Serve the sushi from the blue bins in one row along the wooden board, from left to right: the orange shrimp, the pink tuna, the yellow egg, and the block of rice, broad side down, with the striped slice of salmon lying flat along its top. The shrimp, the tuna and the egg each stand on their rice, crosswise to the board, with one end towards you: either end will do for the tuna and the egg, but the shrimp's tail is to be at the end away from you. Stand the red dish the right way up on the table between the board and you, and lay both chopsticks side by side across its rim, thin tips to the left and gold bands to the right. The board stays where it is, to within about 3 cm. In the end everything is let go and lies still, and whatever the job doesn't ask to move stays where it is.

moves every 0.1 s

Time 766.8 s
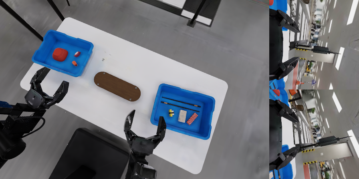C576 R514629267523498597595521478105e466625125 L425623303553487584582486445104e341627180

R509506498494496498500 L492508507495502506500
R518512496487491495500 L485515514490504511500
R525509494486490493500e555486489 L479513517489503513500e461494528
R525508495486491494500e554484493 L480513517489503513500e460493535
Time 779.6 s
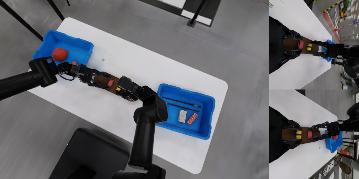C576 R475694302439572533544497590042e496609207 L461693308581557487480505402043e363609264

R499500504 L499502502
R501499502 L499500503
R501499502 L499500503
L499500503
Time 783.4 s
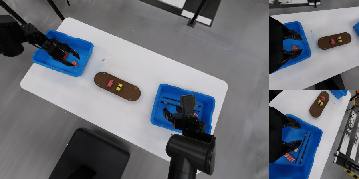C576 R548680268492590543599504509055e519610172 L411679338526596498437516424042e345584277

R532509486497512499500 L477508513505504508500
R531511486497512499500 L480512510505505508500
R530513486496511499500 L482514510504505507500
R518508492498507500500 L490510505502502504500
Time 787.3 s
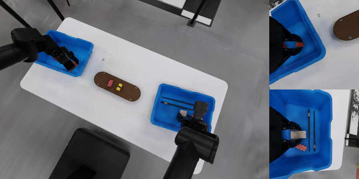C576 R569701262508594533597500475035e514610185 L400702343502600507426507433022e364593275

R499501500500500500488 L501500500500500500488
R500501499500500500488 L501500500500500500488
R500501499500500500488 L501500500500500500488
R497483500499501501490 L502488500500495498490
R495466501498501501490 L502476500501491497490
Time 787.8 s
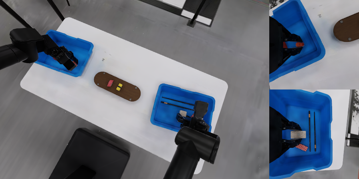C576 R568699261508595532597501474035e514610185 L400701343502600507428507430022e361592275

R491459509499501500490 L506469501502487496490
R484463511498501500490 L512470499502484495490
R478470514498501501490 L514472499503483494490
R476476516499501500490 L513472500503483494490
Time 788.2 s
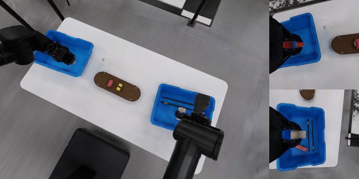C576 R562685264507596528596501472035e515608186 L401689343505599512448513416022e349587276

R474482515498501500490 L516474498502483495490
R472485515498501501490 L518475499502483495490
R471488516499501501490 L522478498503483494490
R470490515498502501490 L523481496503483495490
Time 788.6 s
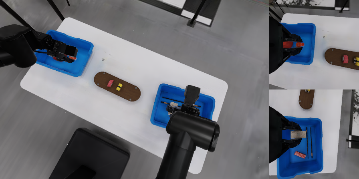C576 R549680270505596526596502472035e514607191 L408679343508598518476520405022e348587276

R471488512496504499490e518476506 L526487491502483495490
R463487515496504500490e509481513 L528490491502483494490
R461488517496503501490e500488517 L527494490502483495490
R462490518496503501490e493493520 L527496489502482495490
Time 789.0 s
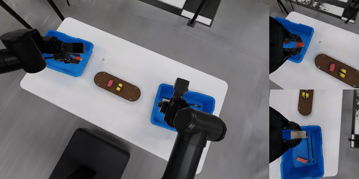C576 R537677275506598521595501468035e516602194 L418676340508597525503524403022e355591276

R465495517499502500490 L527499486501482495490
R470499514 L525501486499482496490
R468501513502502501490 L524503485497482496490
R468500515503502500490 L523503486497482497490
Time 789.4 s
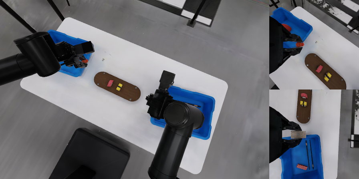C576 R524676281508597522594500465035e509606199 L427677334506596526530523407022e368597272

R467502514503502500490e489510500 L521505484496481497490
R467503514e493507498 L521506484496481497490
R472507510501501498490 L518507483495481497490
R468506513502501498490 L517502488497478498490e528488499
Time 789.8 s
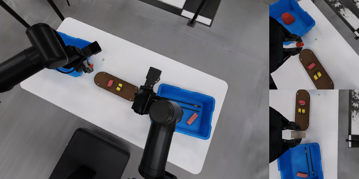C576 R511677287510596525593500462035e503610199 L435680328502597523553518417022e380598270

R467507513502501499490 L521505483496478497490e530497492
R469508514502501499490e494504500 L519509481495479497490
R471512512502502499490e497503499 L516513479494480497490
R475515510502501497490 L515515479495481497490
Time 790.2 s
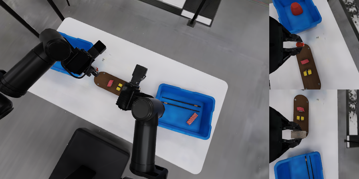C576 R499681293512595528591500460035e499613200 L442683321498598519575514435022e390598266

R483509506 L510510485496489497490
R485512504 L506511489496490498490
R490515506502501500490 L507510492498488498490
R487516504e499501499 L502512492498489500490
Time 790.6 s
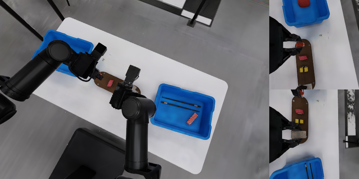C576 R493686295513594530591501459035e496614200 L445687317499599515585509448022e392600264

R492510501e503499499 L502508493498494500490
R498509500500500498490 L501507497499496500490
R500509502 L503507499500496499490
R498510499 L501508498500497500490
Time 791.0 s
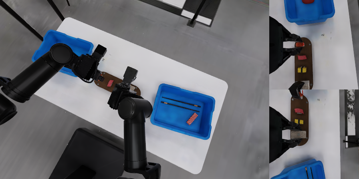C576 R492690296514594531591500459035e496614200 L445691316498599514588508454022e392600263

R498509499 L501508497499498500490e499496503
R498509500e505497500 L501507498499498500490e499495504
R498508500e505497500 L496505504501498501490
R502507500 L499505501500497500490
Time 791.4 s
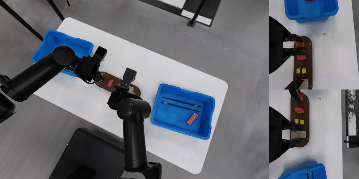C576 R490694296514594531591500459035e497614201 L446694315498599513590507457022e392600264

R501505501501501499490 L500505499
R501502501 L501502499
hold
hold
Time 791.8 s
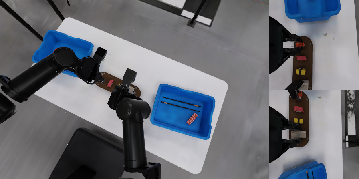C576 R491695296515594531591500458035e496614200 L445695314498599512590507458022e392600264

L502499501
L502499501
hold
hold
hold
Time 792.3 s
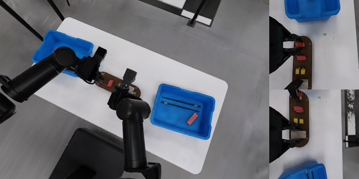C576 R491695296515594531591500458035e496614200 L446695315498599513590507458022e392599264

R499500500500500500515 L500500500500500500514
R499500500500500500515 L500500500500500500514
R500497500500500500512 L500497500500500500512
R500494499500500500505 L500494500500500500505
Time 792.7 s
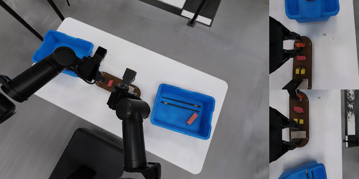C576 R491694296515594531591500458048e497614200 L446694315498599513590508458034e392599264

R504480497500501501500 L497485501500504500500
R510467495e515494495 L492478504500507501500
R519468495501503500500e519493492 L488477509500509502500e488488514
R525474493501503499500 L486480512500511502500e488483516
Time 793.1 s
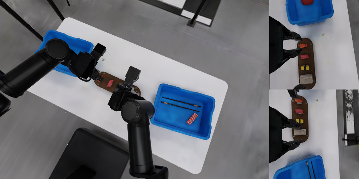C576 R494684294515594531590500456049e501613198 L445687315499599511586506450035e389598266

R528482489500503500500 L476485519503513505500
R530487487500502500500 L477488516502512504500
R532492486500503499500 L478490516501512503509
R531494486500503499500 L477491517501513503509
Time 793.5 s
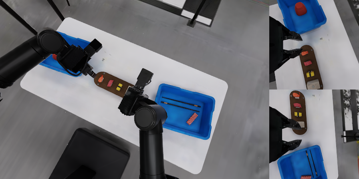C576 R508678289517594530588499452049e508611192 L435681322496599513573512433039e384591272

R531496485500503500500 L476492518502513503516
R532497486 L476494517502513503512e483482513
R532498485501503500500 L475496516501513504521e483480513
R532499485501503500500 L472496520503513505516
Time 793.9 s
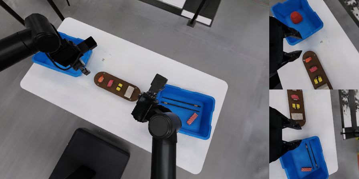C576 R521677283518593531586500448049e514609187 L425679328496599515559515421058e378585277

R531500485500503500496 L474497518502513504523
R533500485500503500500 L475498516501513504516
R533502485500503500500 L476498516501513504522
R534503484499503499500 L476499516501513503515
